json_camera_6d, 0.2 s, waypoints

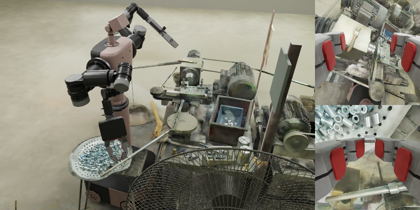R -223 332 1731, 18 95 26, 95 -23 19, 23. L 137 -443 2177, 73 67 13, -2 21 -98, 106. Camera 1318, 0 -83 -56
{"right": {"position": [-0.223, 0.332, 1.731], "rotation": [-0.239, -0.213, 0.947, 0.955, -0.228, 0.190], "gripper": 0.023}, "left": {"position": [0.137, -0.443, 2.177], "rotation": [0.682, -0.711, -0.170, -0.024, 0.210, -0.977], "gripper": 0.106}}

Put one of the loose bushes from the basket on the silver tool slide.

{"right": {"position": [-0.222, 0.331, 1.729], "rotation": [-0.235, -0.211, 0.949, 0.956, -0.229, 0.185], "gripper": 0.023}, "left": {"position": [0.137, -0.443, 2.177], "rotation": [0.682, -0.711, -0.170, -0.024, 0.211, -0.977], "gripper": 0.106}}
